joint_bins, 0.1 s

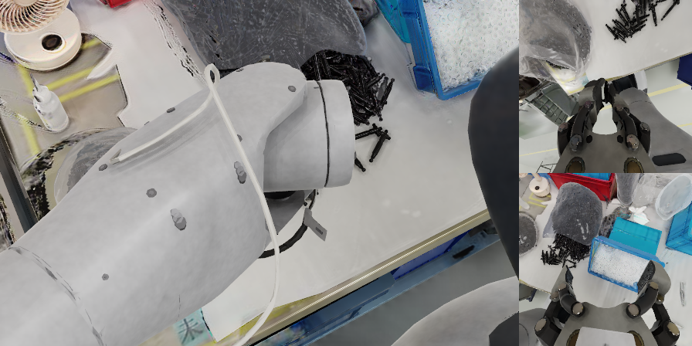R joints -60 -23 102 -123 -14 12 80, 450 -333 259, 75 24 -62, 31 -95 1, 121. L joints 117 59 -148 -120 -60 43 -51, 327 78 201, 20 -7 -98, -37 -93 -1, 6. Camera 91 210 843, 38 -20 -90, -47 -88 0

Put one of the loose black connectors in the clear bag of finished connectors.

128 128 128 128 128 128 128 255 126 117 129 121 121 140 137 0
